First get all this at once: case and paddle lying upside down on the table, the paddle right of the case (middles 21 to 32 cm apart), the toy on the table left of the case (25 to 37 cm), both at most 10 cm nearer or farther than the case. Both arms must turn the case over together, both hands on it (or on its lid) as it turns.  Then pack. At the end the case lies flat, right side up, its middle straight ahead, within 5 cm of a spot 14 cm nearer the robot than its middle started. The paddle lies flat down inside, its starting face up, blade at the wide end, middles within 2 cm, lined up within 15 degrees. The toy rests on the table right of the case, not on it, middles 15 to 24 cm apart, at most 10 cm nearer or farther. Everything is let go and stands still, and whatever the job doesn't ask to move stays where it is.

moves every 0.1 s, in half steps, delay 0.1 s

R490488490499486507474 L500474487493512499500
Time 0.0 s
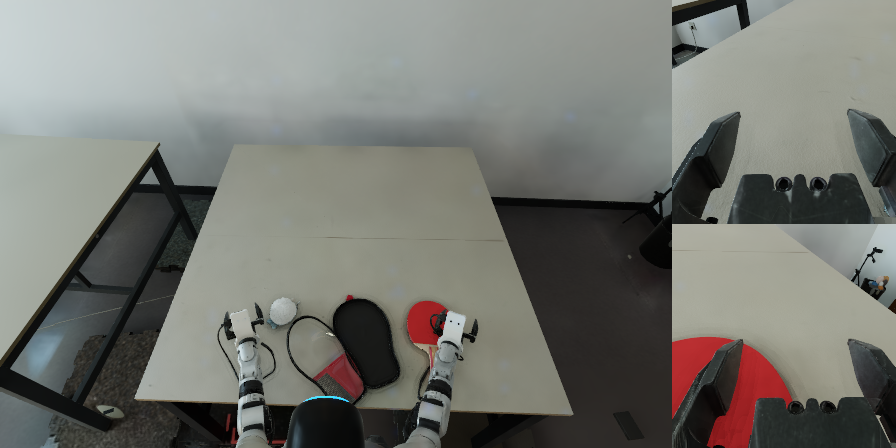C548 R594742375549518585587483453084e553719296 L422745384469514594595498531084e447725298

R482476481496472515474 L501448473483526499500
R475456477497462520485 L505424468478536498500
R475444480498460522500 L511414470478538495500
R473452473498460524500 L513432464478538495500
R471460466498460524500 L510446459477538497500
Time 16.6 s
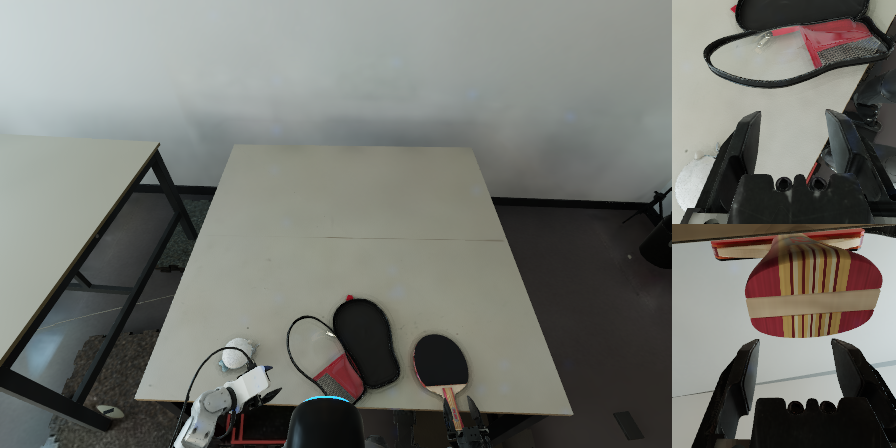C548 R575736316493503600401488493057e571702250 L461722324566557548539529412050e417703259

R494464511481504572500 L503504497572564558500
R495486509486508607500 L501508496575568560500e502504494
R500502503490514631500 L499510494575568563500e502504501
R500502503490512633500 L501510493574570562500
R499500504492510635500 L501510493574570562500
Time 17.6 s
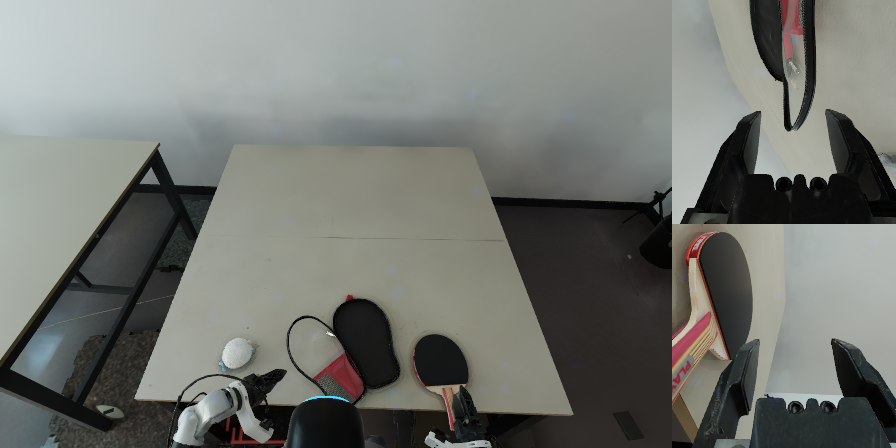C548 R574732318493507600522403508058e575688253 L466724325565554553445582483050e419710262

R499504494493506592500 L533538501511508499500
R499506492495504557500 L521526496504506498500
R499506492494502546500 L518522497501506498500
R498506493495500542500 L520518498503506497500
R499504494495502545500 L518518499503504497500
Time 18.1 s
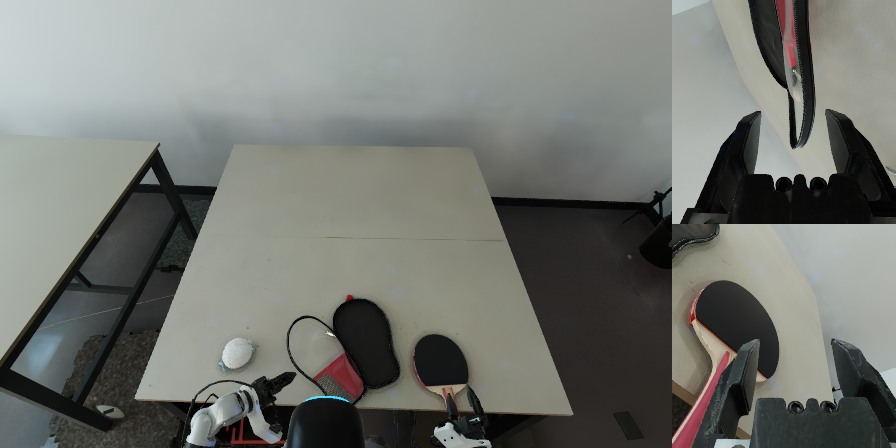C548 R574731318493506600567426509058e575690253 L470730326567550554444583492050e423717263

R499504494495502542500 L518518499503504497500
R499504494494502539500 L518516497503504497500
R499504494494502539500 L520516498504504495500
R499504494495502535500 L518514497503504497500
R499504494495504567500 L514510496
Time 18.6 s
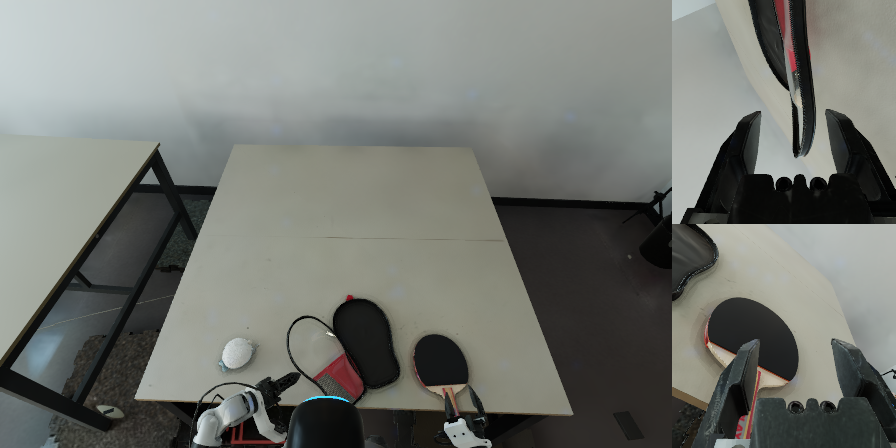C548 R574731318493507600583445509058e575692254 L472732327568548556444583496050e425720263

R499504494493506602500 L511508493
R505502491495508580500 L509504495497502495500
R510502488497508539500 L509504495497502495500
R502502488498500509500 L508502493497502495500
R499500494 L509502492497502495500
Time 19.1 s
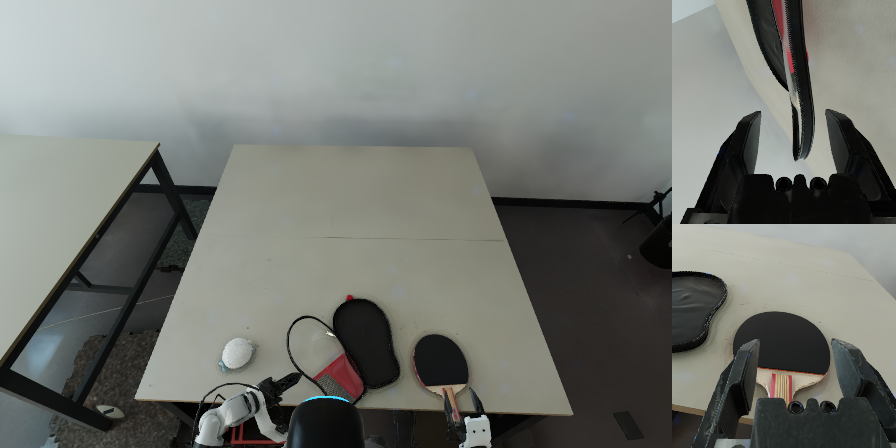C548 R575731318494507600599486507058e575694255 L473733327568548555444583497050e426720263

R497500495 L507502495
R498500496 L505500497
R497500497 L504500498
hold
hold
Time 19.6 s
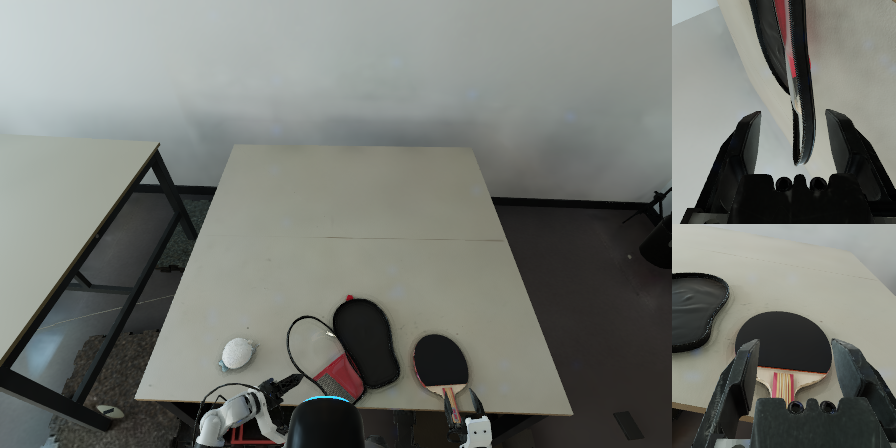C548 R574731317493507600599487508058e575694255 L474733326569547554446584496050e429723262

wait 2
L517514504506488499500
L538528507510474498500
L551538510513464500500
L551540510515464504500
L552538511515464507500
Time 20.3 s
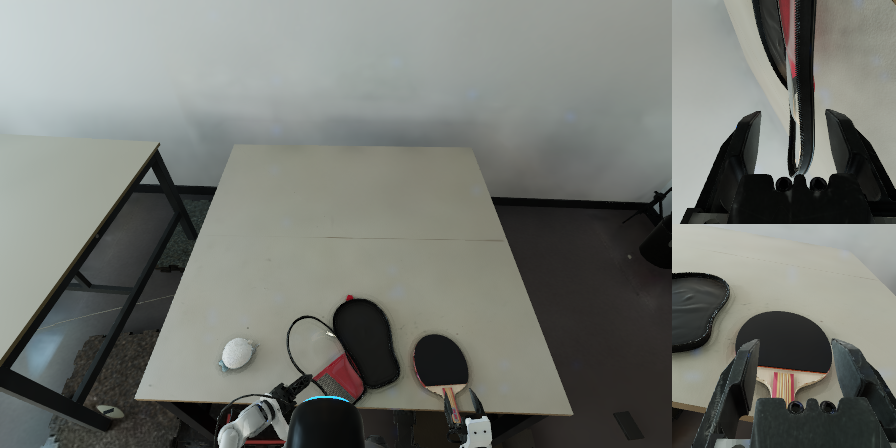C548 R574731317493507599599487508058e575694255 L482739328557541571451587489050e442729256

L554538510516466505500
R501500498496504546500 L541526513512480507490
R500500500495508593500 L527516514508494506490
R508500499493516627500e496488479 L519506508503504505460
R508502499491518636500e473506422 L514500501500502500460e485500506
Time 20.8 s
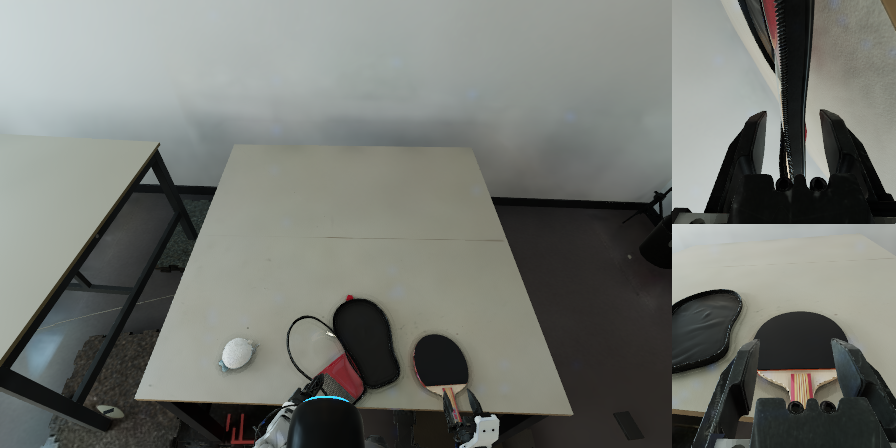C548 R574733317492509599596527505058e573695252 L487744331546538580450586488027e455732251

R505492507497516638500 L510496498501502498473e479498504
R498474519502508635500 L510496498501502498489
R463470530507490590493 L510498498500502497489
R435482520504478547493 L510498498500502500489
R425490517502478517495e472536490 L507498498
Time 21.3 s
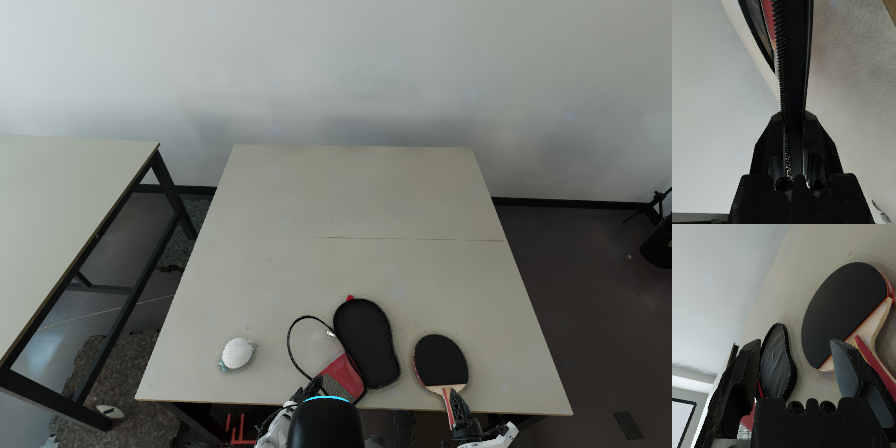C548 R570734318490507599543590498052e563705237 L488744331546538580450586488012e452732252

R420494513504482514500e465544490 L504478498e481500508
R415498514504480514500 L503460500e477500512
R419496515505478509500 L502450501
R418500513504480514500 L506450512502504491490
R413500512504480514500e471538505 L505456522503508490490
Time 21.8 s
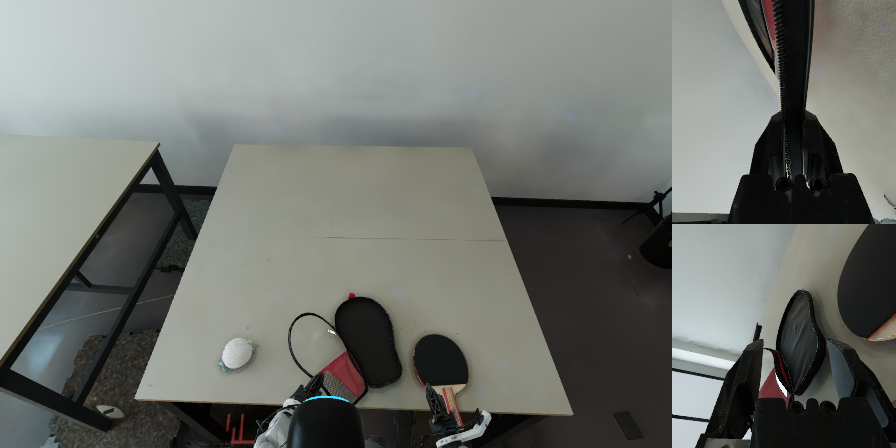C548 R554734321477503597534594505051e558711237 L489737332549538579450586490012e449733258

R417498510504480514500e468538505 L506462525503510490490
R447496506504486508500 L506470543503514487490
R473496502502492504500 L507474562505520484490
R487494500 L504484552503516487490
R476490514501498508500 L501486550501514486490
